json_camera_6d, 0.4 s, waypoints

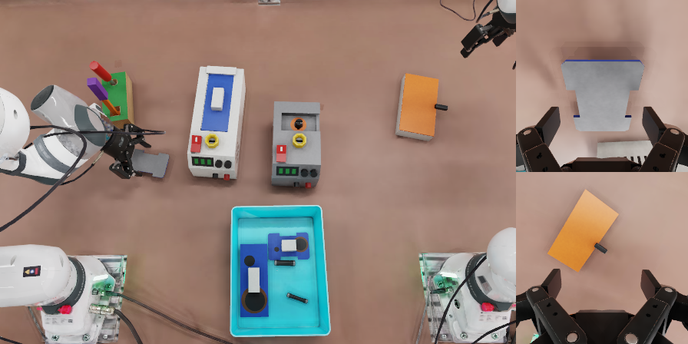R 554 -305 912, 1 32 95, 93 -36 11, 87. L -336 -33 1087, 38 36 85, 18 -93 32, 88. Camera 1054, -1 -32 -95
{"right": {"position": [0.554, -0.305, 0.912], "rotation": [-0.373, -0.878, 0.301, 0.928, -0.357, 0.108], "gripper": 0.087}, "left": {"position": [-0.336, -0.033, 1.087], "rotation": [-0.907, -0.032, 0.419, 0.180, -0.931, 0.318], "gripper": 0.088}}

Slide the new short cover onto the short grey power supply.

{"right": {"position": [0.554, -0.305, 0.912], "rotation": [-0.373, -0.877, 0.301, 0.928, -0.358, 0.108], "gripper": 0.088}, "left": {"position": [-0.335, -0.029, 1.099], "rotation": [-0.907, -0.032, 0.420, 0.180, -0.930, 0.319], "gripper": 0.088}}
